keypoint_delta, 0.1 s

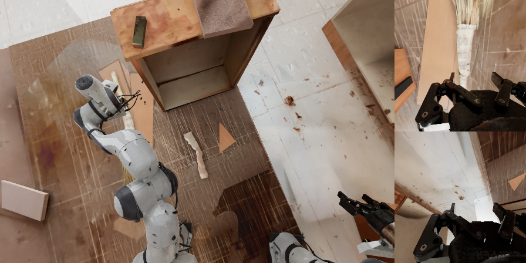R 586 697 -116, 6 88 47, -99 1 10, 87. L -455 951 302, -9 100 0, -94 -8 -33, 88. Camera 1095, 0 98 18, 100 0 0

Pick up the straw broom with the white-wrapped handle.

L499513507500499498500499499
